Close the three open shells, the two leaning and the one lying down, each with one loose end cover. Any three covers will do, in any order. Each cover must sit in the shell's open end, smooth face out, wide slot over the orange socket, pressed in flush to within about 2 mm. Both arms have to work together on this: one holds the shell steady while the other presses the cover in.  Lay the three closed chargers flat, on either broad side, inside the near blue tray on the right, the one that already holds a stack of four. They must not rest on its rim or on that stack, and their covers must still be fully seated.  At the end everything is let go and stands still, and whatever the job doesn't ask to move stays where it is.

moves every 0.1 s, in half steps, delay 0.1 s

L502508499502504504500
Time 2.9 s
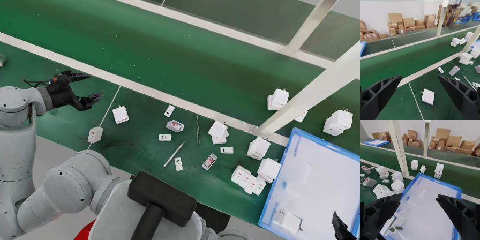C573 R627696234497559581600501504079e560676150 L428693339563557553564502423079e385690233

L502516499503506510500
L504534494504514521500
L509544491507520528500
L511562487509530536500
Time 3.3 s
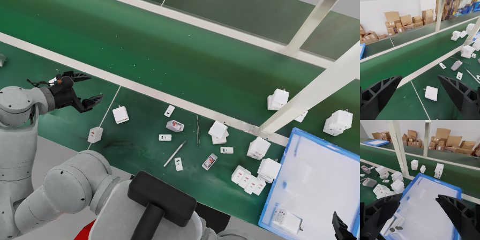C573 R627696234497559581600501504079e560676150 L428697339560561552558511419079e384688233

L513572486510536542500
L514576484508540546500
L516574483508542546500
L515570481508546546500
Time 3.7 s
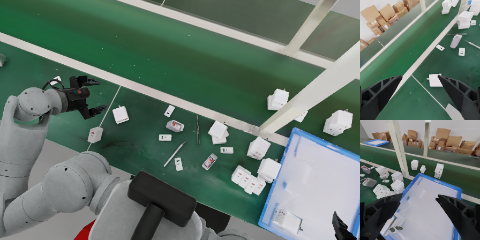C573 R627696234497559581600501504079e560676150 L430711337551575543529532410079e379681234

L515566481505548545500
L514560484501550542500
L516556483500550540500
L513552482500552538500
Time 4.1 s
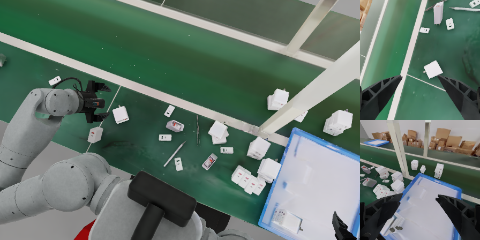C573 R627696234497559581600501504079e560676150 L432723334537587531486539409079e374672243

L512548480497554538500
L511540481494556537500
L511536481492556533500e496478581
L510530484491556531500e503482584
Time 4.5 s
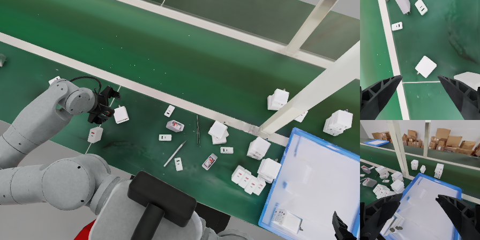C573 R627696234497559581600501504079e560676150 L434732331522596518443528422079e370664258

L511524487490556530500
L511522490489552526500
L507526487487546523500
L503524492490536516500
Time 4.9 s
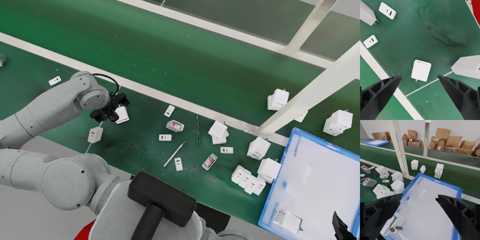C573 R627696234497559581600501504079e560676150 L437737329508600505414509449079e372659274

L501522493493526513500
L500518496496514509500
L500516496497508504500
L499510498
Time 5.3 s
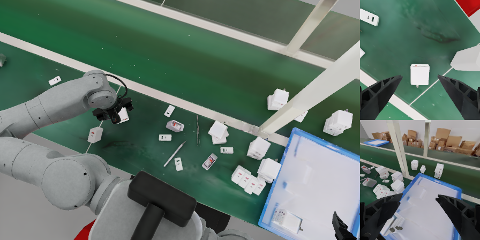C573 R627696234497559581600501504079e560676150 L437740327501600501407501463079e374656282

L499504498
hold
hold
R495500503 L498510501
R490502507500496500500 L499518503
